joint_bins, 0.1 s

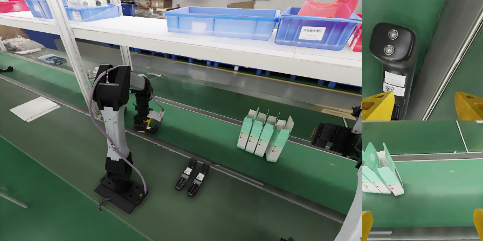R joints -18 51 64 -48 -16 -9, 274 -321 307, 84 2 -55, 1 -100 -2, 94. L joints 21 105 72 -59 -1 92, 296 402 51, -3 1 -100, -94 -34 3, 56. Camera -233 -110 636, 69 39 -61, 49 -87 0

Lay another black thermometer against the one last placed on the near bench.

128 128 128 128 128 128 255 129 133 132 130 128 138 153
